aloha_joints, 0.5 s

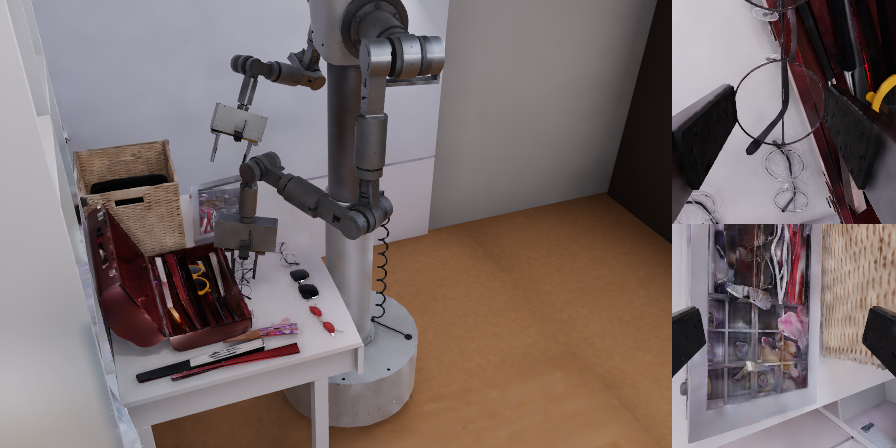R joints 101 -73 -107 -110 31 84 -66, 352 -202 206, 40 35 -85, 91 -5 41, 94. L joints -93 -84 142 -103 1 96 -127, 385 255 106, 13 2 -99, 96 -27 12, 51. Torso joints 428. Base. Camera 550 1780 1303, -23 -79 -56, -96 27 0
[-1.625, -1.474, 2.486, -1.790, 0.009, 1.681, -2.219, 0.54, 1.761, -1.272, -1.873, -1.924, 0.538, 1.460, -1.155, 1.00, 0.428, 0.000, 0.000, 0.000]

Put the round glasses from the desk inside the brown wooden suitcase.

[-1.814, -1.562, 2.338, -1.399, -0.073, 1.492, -2.370, 0.42, 1.761, -1.272, -1.873, -1.924, 0.538, 1.460, -1.155, 1.00, 0.428, 0.000, 0.000, 0.002]
